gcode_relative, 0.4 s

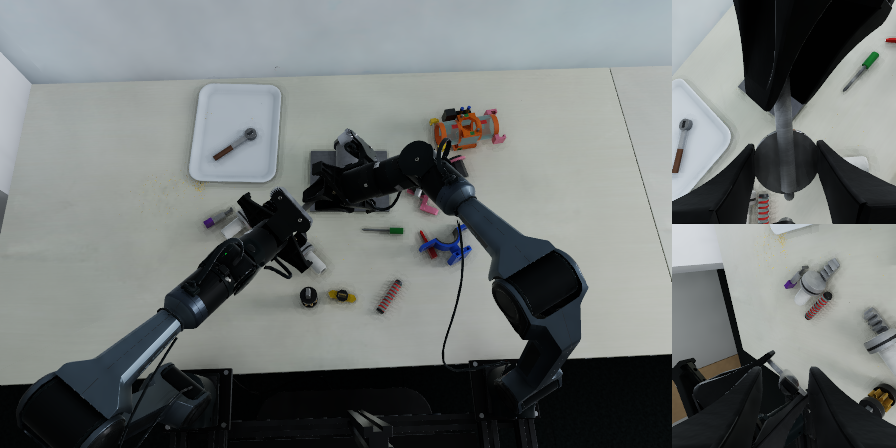R 324 61 212, -2 80 -60, -13 -60 -79, 31. L 296 101 191, 61 -38 -69, -71 -65 -27, 48. Camera -5 42 993, 34 -2 -94, -3 -100 1

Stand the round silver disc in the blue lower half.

T1 G91 G1 X-0.4 Y0.4 Z0.2 A-0.1 B-0.1 C0.4 S25.6
T2 G91 G1 X0.0 Y0.0 Z0.0 A0.0 B0.0 C0.0 S4.6
